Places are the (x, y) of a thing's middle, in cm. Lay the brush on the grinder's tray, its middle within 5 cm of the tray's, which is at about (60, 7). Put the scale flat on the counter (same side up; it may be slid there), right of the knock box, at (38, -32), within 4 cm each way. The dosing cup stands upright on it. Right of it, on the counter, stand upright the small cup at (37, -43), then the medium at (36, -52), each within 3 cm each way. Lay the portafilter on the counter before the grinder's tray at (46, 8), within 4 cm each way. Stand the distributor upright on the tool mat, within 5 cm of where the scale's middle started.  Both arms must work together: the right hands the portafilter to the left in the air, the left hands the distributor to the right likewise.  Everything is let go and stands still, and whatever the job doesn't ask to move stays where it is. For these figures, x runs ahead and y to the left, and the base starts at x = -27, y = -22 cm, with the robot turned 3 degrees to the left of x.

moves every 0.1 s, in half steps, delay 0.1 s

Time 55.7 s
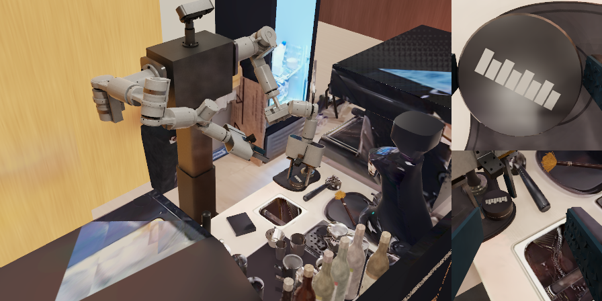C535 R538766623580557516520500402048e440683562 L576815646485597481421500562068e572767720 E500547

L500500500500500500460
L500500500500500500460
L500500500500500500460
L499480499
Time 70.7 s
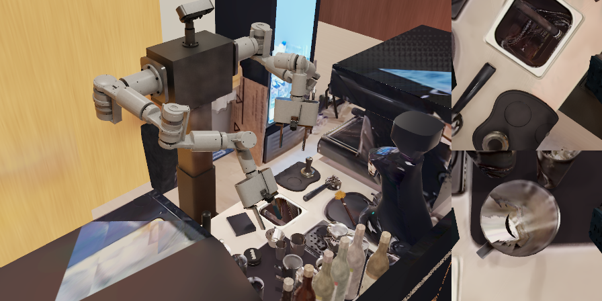C535 R540798562538582456425499434078e451710571 L562753619495597476403500523078e587712691 E500547

hold
R504508498500500500514
R507518495501500501514
R505522497501500501505
R505522497
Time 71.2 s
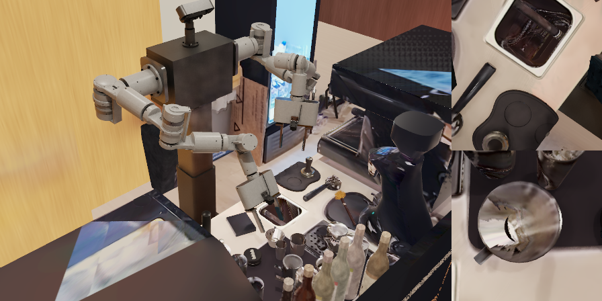C535 R541800561537582457425499434092e452711571 L562753619495597476403500523078e587712691 E500547

R505522497
R507522495
R507522495
R505522497
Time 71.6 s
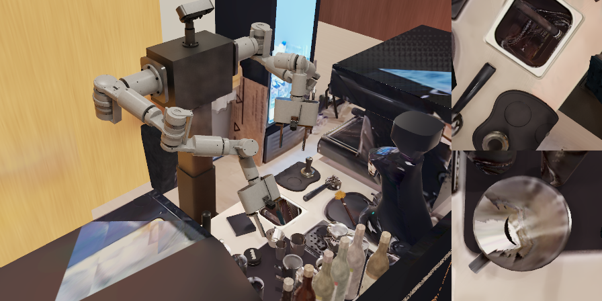C535 R543805560537582457425499434092e453714573 L562753619495597476403500523078e587712691 E500547

R505522497e498528506
R505522497e498528506
R504524496
R504522496
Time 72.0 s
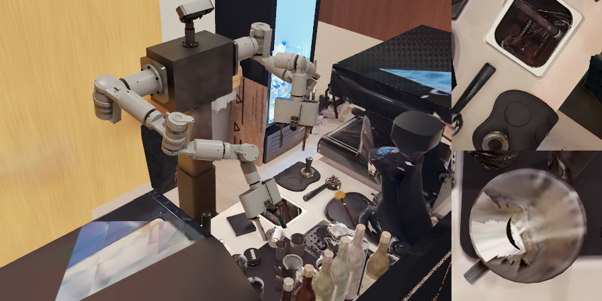C535 R544810560537582457425499434092e453719575 L562753619495597476403500523078e587712691 E500547

R504522496
R504522496
R501512499500500500460
R501502501500500500460
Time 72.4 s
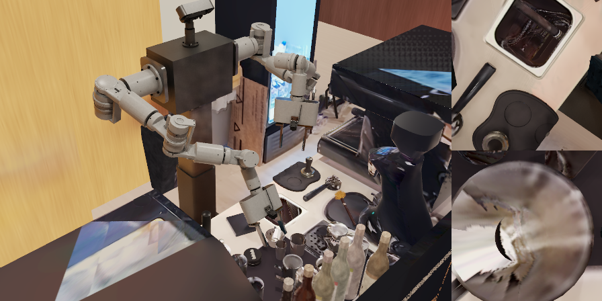C535 R544814558537582457425499434086e453722577 L562753619495597476403500523078e587712691 E500547

R500500500500500500460
R500500500500500500460
R500500500500500500460
R500500500500500500460
